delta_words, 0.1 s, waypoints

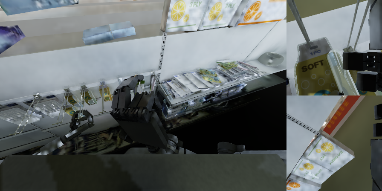R -15 284 237, 24 8 97, -27 96 -1, 76, tips -106 -34 153, -146 -115 151, -125 -136 151, -51 -80 42, -34 -101 42. L -461 610 345, -48 -47 74, 86 -42 30, 18, tips -108 60 138, -111 89 132, -76 93 133, -47 84 40, -28 103 41. Base. Camera 687, 0 77 64, 100 0 0

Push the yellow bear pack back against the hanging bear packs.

R tipaway 0 close 2t500500500i500500500m500500500r499500498l500500500 L left 20 down 2 away 51 ccw 1 tipright 1 close 3t500500500i500500500m500499500r500500499 B500500502
